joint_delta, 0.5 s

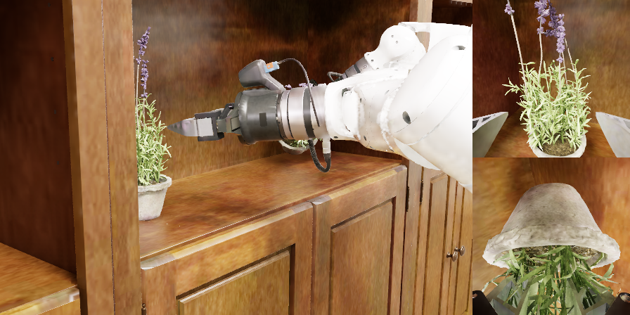R joints 120 52 -111 -76 154 -4 -46, 652 -255 86, 72 30 -63, -69 20 -70, 21. L joints 75 -49 -37 -113 -42 0 73, 532 225 157, 94 33 -12, 33 -94 1, 85. Camera -91 884 284, 61 -76 -19, -78 -63 0

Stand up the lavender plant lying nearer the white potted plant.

R457550604445577345454479 L500500500500500500500501
